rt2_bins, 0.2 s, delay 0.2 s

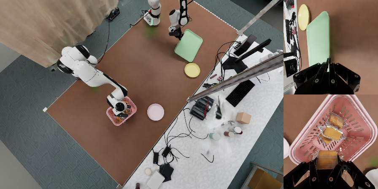R 487 -561 148, -13 5 -99, -83 -56 8, 70. L 431 496 79, 52 10 -85, -83 -17 -53, 6. Camera 724 -554 1405, -14 16 -98, 75 66 0

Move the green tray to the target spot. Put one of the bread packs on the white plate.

0 129 127 137 128 128 128 170 128 128 128 128 128 127 255
